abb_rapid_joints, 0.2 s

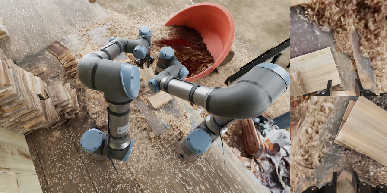R joints -51 -92 -124 -50 92 157, 426 -86 75, 3 7 -100, -88 47 0, 29. L joints -102 -114 -94 -65 89 -30, 563 5 78, -4 -1 -100, 29 -96 0, 42. Camera -181 16 984, 48 -2 -88, 1 -100 2
T_ROB_R: MoveAbsJ [-50.7,-91.9,-124.3,-50.2,91.7,156.8], vmax, fine, tool0;
T_ROB_R: g_MoveTo 28.9;
T_ROB_L: MoveAbsJ [-102.3,-113.7,-94.0,-64.6,88.8,-29.8], vmax, fine, tool0;
T_ROB_L: g_MoveTo 42.0;

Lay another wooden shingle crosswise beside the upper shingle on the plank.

T_ROB_R: MoveAbsJ [-52.1,-95.5,-120.5,-51.0,91.8,149.1], vmax, fine, tool0;
T_ROB_R: g_MoveTo 0.5;
T_ROB_L: MoveAbsJ [-100.5,-114.2,-94.5,-63.5,88.6,-34.2], vmax, fine, tool0;
T_ROB_L: g_MoveTo 42.3;
